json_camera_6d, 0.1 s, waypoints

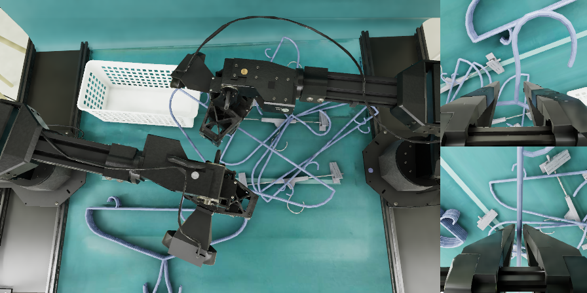R 24 -53 649, 2 26 97, 58 -79 20, 3. L -8 99 597, 1 25 97, -93 -36 11, 23. Camera 799, -1 -26 -97
{"right": {"position": [0.024, -0.053, 0.649], "rotation": [-0.816, -0.554, 0.167, 0.578, -0.792, 0.198], "gripper": 0.003}, "left": {"position": [-0.008, 0.099, 0.597], "rotation": [-0.376, 0.899, -0.223, -0.927, -0.361, 0.106], "gripper": 0.023}}

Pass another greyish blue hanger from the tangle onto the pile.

{"right": {"position": [0.024, -0.053, 0.649], "rotation": [-0.814, -0.557, 0.165, 0.580, -0.789, 0.201], "gripper": 0.000}, "left": {"position": [-0.011, 0.101, 0.603], "rotation": [-0.374, 0.900, -0.224, -0.928, -0.361, 0.097], "gripper": 0.024}}
